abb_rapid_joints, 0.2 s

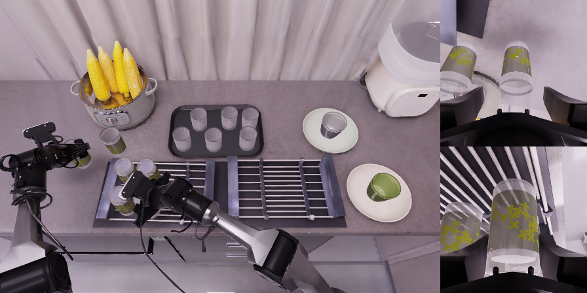R joints 58 129 -122 10 50 -13, 291 222 88, 23 58 -78, -92 39 2, 55. L joints 21 96 -84 -2 47 0, 421 456 143, 57 19 -80, -36 93 -3, 85. Camera 10 -11 859, 51 1 -86, -1 -100 -1
T_ROB_R: MoveAbsJ [58.2,128.6,-121.8,10.1,49.7,-12.7], vmax, fine, tool0;
T_ROB_R: g_MoveTo 55.3;
T_ROB_L: MoveAbsJ [20.9,96.0,-84.0,-1.9,46.6,0.2], vmax, fine, tool0;
T_ROB_L: g_MoveTo 85.4;

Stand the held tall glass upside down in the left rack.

T_ROB_R: MoveAbsJ [58.3,128.4,-121.4,8.2,47.5,-11.7], vmax, fine, tool0;
T_ROB_R: g_MoveTo 40.7;
T_ROB_L: MoveAbsJ [20.8,95.1,-82.9,-0.2,45.4,0.7], vmax, fine, tool0;
T_ROB_L: g_MoveTo 85.8;
